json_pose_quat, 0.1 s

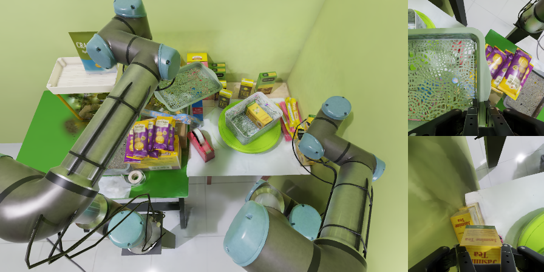R 323 -424 187, 12 -20 -97, 28 95 -15, 46. L 473 213 382, 0 -1 -100, -54 84 0, 13. Camera -83 43 1013, 48 -1 -88, -3 -100 -1
{"right": {"position": [0.323, -0.424, 0.187], "rotation": [0.073, 0.136, 0.984, -0.089], "gripper": 0.046}, "left": {"position": [0.473, 0.213, 0.382], "rotation": [0.001, 0.284, -0.959, 0.003], "gripper": 0.013}}

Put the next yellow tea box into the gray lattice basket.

{"right": {"position": [0.320, -0.420, 0.209]}, "left": {"gripper": 0.000}}
